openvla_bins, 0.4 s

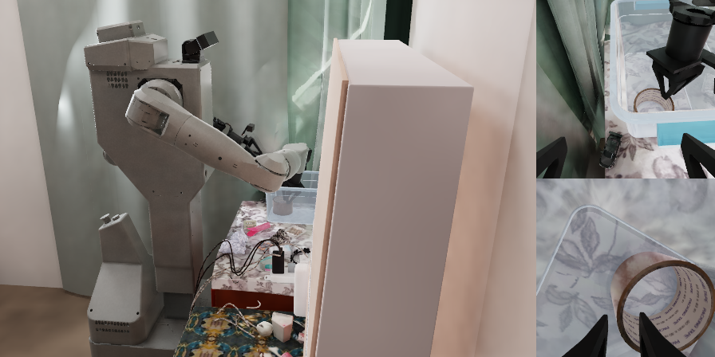R 79 87 2092, -25 87 42, -32 -49 81, 23. L -46 -97 2152, 83 56 3, -20 34 -92, 90. Camera 873, 0 -94 -34

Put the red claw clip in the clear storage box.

140 67 73 125 140 109 158 128 128 128 128 128 128 253
